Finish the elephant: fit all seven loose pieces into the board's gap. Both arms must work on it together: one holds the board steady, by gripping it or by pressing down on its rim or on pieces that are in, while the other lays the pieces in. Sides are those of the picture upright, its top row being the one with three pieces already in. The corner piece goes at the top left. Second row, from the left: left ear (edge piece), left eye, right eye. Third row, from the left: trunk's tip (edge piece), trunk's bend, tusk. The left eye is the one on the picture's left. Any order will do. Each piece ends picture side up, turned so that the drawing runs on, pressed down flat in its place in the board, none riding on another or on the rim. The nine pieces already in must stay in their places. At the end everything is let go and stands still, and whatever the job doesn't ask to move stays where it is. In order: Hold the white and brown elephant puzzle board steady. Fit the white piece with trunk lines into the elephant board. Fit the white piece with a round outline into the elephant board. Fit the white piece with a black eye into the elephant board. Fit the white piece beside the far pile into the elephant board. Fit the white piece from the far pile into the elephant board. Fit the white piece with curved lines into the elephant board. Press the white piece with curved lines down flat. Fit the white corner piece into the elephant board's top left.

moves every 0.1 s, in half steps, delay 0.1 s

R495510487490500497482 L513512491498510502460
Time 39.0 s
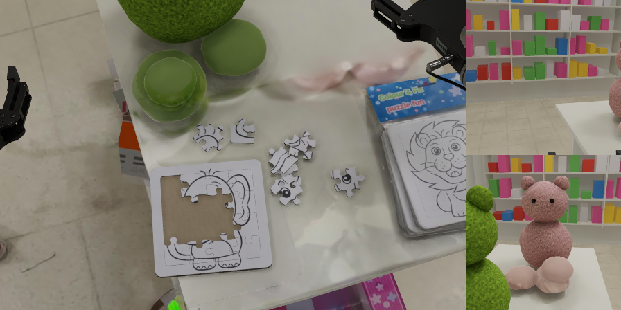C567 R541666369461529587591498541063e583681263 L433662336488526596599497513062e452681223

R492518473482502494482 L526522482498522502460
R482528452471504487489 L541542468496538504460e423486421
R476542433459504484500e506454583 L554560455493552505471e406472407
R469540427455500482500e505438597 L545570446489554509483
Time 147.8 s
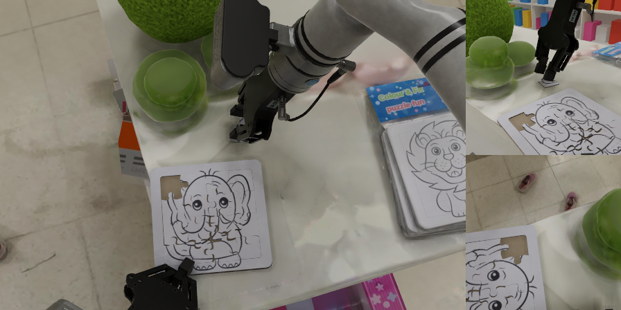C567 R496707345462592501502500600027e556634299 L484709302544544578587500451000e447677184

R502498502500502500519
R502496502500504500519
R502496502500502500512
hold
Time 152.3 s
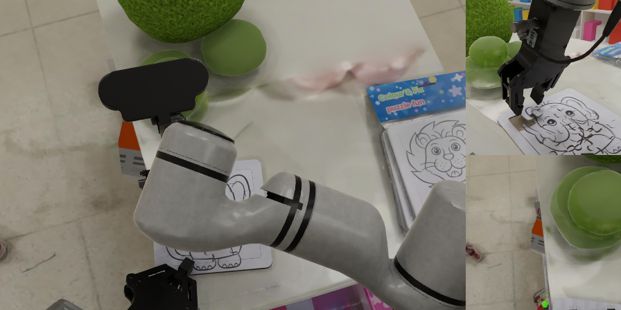C567 R480707329492592538598500519028e535643284 L484709302544544578587500451000e447677184

R490506497
R496504498
R500500500
R500500500
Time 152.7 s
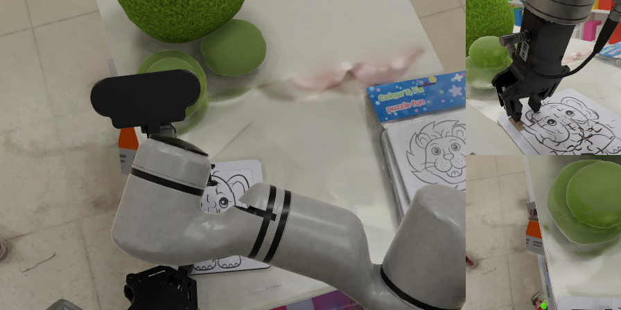C567 R479708328495592538599499515026e532640282 L484709302544544578587500451000e447677184

hold
hold
hold
R506490503486492497520
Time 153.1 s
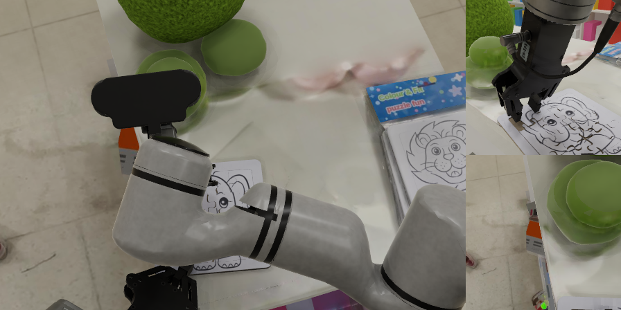C567 R479708328495592538599500515026e532640282 L484709302544544578587500451000e447677184

R512480505474482496520
R507478511486492501512
R499488506
R496498498
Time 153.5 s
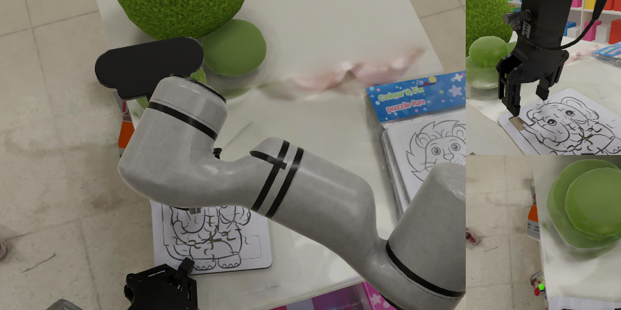C567 R481706329494596528597499522045e532634284 L484709302544544578587500451000e447677184

hold
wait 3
R500508500498502498500
R502518500
R500514498
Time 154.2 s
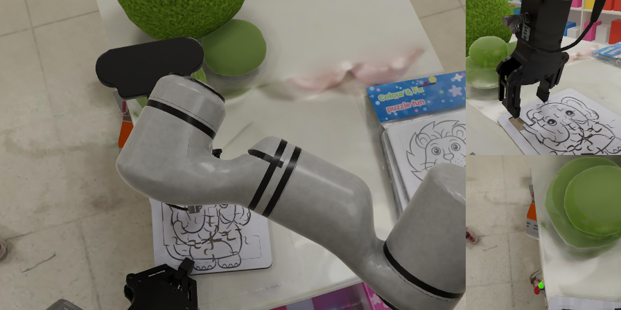C567 R481707329495596527598499521045e532634284 L484709302544544578587500451000e447677184

R500510498
R502508502
R500506502
hold
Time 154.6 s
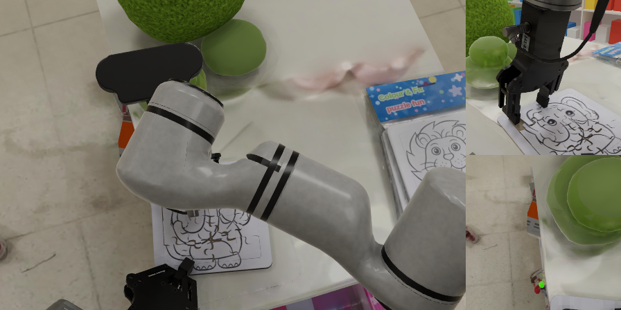C567 R481709329495596527598499521045e531635283 L484709302544544578587500451000e447677184

hold
R502502500502500498481
R500502500502500498481
R498502498500500500488e498492500
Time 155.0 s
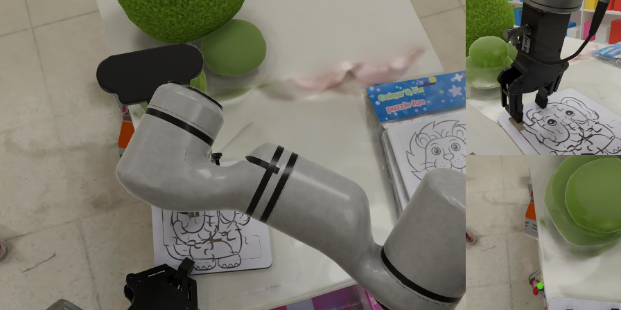C567 R481709329496596528598498521036e531635283 L484709302544544578587500451000e447677184

R498500500500500500493
R498500500498500500493
R502500500500500500494
R500496500500500500504
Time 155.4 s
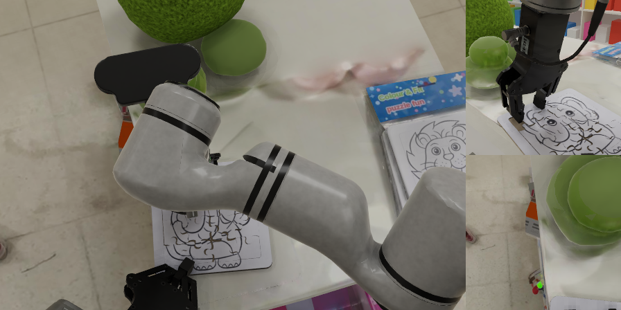C567 R480709329495596527598499521033e531633283 L484709302544544578587500451000e447677184

R504492502500500498490
R502484502
R500480502500500500504
R498486502
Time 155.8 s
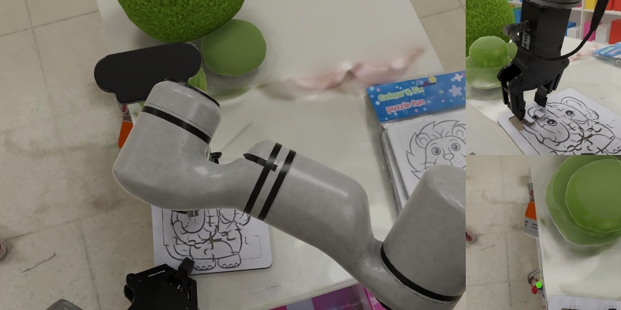C567 R481708329496596527598498521033e531633283 L484709302544544578587500451000e447677184

R498492502500500500490
R500496500
R498496500502500502504
hold
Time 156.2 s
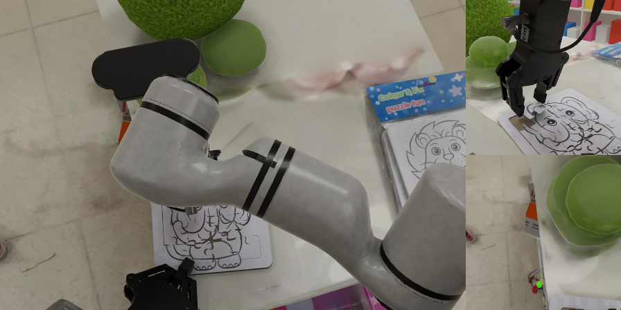C567 R480707329496596527598498521033e531632283 L484709302544544578587500451000e447677184

R504502502500500498490
hold
R496496502502500502504
hold
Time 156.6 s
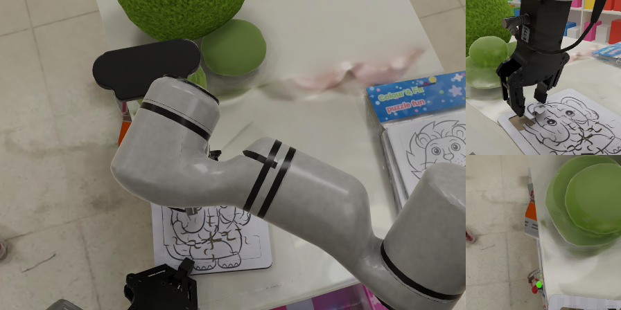C567 R481707329496596528598498521033e531632283 L484709302544544578587500451000e447677184

R504502500500502498490
hold
R496498500500498502504
hold
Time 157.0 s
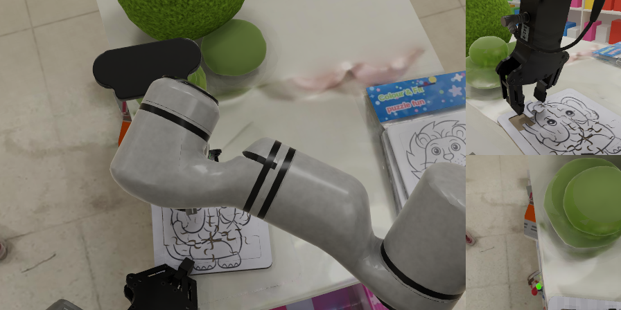C567 R481706329496596528598498521033e531632283 L484709302544544578587500451000e447677184

R504502500498502498490
hold
R494496499500498502504
hold
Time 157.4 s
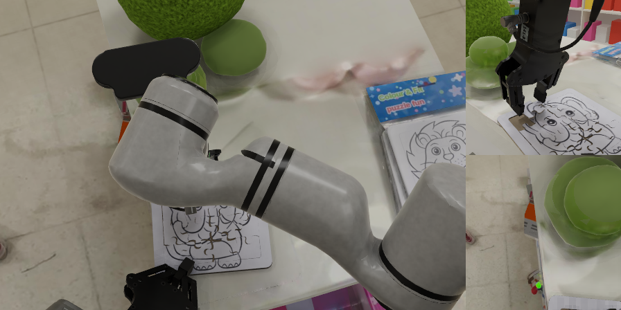C567 R481706329496596528598498521033e531632283 L484709302544544578587500451000e447677184

R504502500500502500490
hold
R500500500500500500504
hold
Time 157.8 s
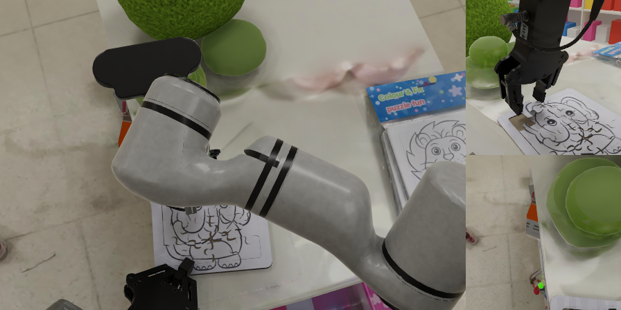C567 R481706329496596527598499521033e531632284 L484709302544544578587500451000e447677184

R500500500500500500490
hold
R486502499501514506504
R474506496503528512500
